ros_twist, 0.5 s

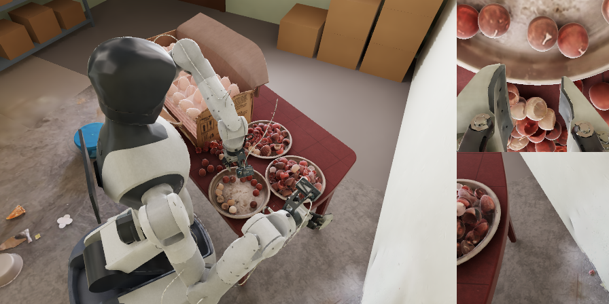R 458 -344 288, 93 25 -27, 26 -97 -3, 126. L 335 28 91, 3 -2 -100, -100 7 -3, 33. Camera 3 -717 1123, 25 61 -75, 93 -38 0

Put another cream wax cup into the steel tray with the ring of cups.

right_twist: {linear: {x: 0.000, y: 0.000, z: 0.000}, angular: {x: 0.00, y: 0.00, z: 0.00}}
right_gripper: {position: 0.126}
left_twist: {linear: {x: 0.110, y: 0.202, z: 0.005}, angular: {x: -0.04, y: -0.06, z: 1.19}}
left_gripper: {position: 0.033}
